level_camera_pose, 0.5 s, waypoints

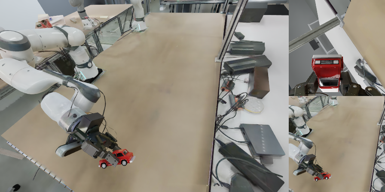R -133 427 104, 79 26 -55, 10 83 55, 39. Camera 647, -9 75 65, 99 11 0
R467607276579526445510583555039

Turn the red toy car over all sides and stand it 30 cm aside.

R443627306572558461525532592000
